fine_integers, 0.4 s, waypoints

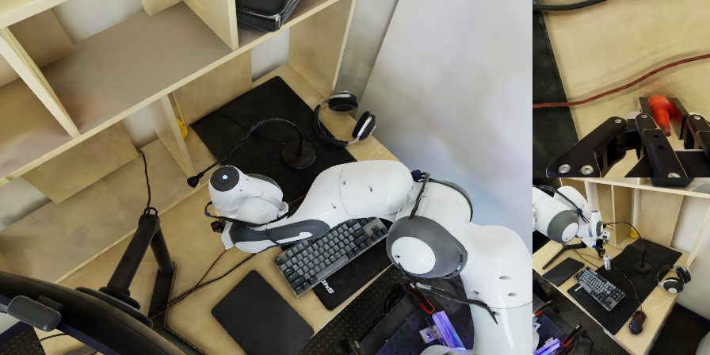R 674 161 17, 0 0 -100, 26 97 0, 24. Camera 327 341 1101, 34 -30 -89, -65 -76 1
67376,16146,1665,-4118,-31116,29,2391

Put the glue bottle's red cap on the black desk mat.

67412,16132,1687,-4104,-31108,35,3769
